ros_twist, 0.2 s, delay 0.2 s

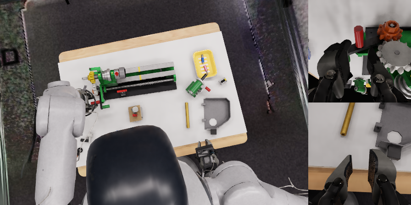R 128 -262 69, 88 0 -48, 4 -100 7, 22. L 394 174 103, 2 -24 -97, 100 -2 2, 20. Camera 155 -49 1361, 14 -3 -99, -20 -98 0

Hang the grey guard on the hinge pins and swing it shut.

right_twist: {linear: {x: -0.050, y: -0.081, z: -0.006}, angular: {x: 0.13, y: -0.01, z: -0.32}}
right_gripper: {position: 0.021}
left_twist: {linear: {x: 0.000, y: 0.000, z: 0.000}, angular: {x: 0.00, y: 0.00, z: 0.00}}
left_gripper: {position: 0.020}
